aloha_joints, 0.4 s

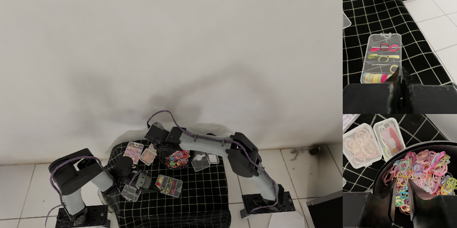R joints 62 130 107 -46 12 28, 245 31 53, 34 21 -91, 54 -84 1, 20. L joints -53 108 17 65 55 21, 81 74 26, -34 -91 -24, -94 35 1, 1. Camera -137 14 993, 54 -2 -84, -7 -100 -2
[-0.919, 1.881, 0.302, 1.130, 0.961, 0.368, 0.01, 1.089, 2.264, 1.865, -0.809, 0.210, 0.480, 0.23]

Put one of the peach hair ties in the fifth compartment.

[-0.919, 1.881, 0.302, 1.130, 0.961, 0.368, 0.00, 1.096, 2.031, 1.692, -0.671, 0.152, 0.332, 0.10]
